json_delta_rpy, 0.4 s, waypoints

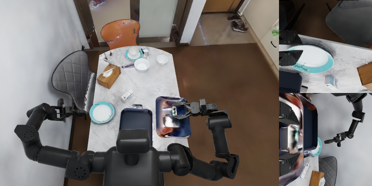R 325 -276 291, 6 94 -34, 100 -7 0, 70. L 406 390 88, 18 -66 -73, 19 -71 68, 13. Camera -93 -18 1285, 50 -3 -87, -3 -100 2

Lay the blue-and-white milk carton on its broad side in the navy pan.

{"right": {"position": {"x": 0.0, "y": 0.0, "z": -0.1}, "rotation": {"roll": 0.0, "pitch": -0.1, "yaw": 0.0}, "grip": 0.27}, "left": {"position": {"x": 16.7, "y": -30.0, "z": 3.8}, "rotation": {"roll": 3.7, "pitch": -3.2, "yaw": -5.1}, "grip": 0.59}}
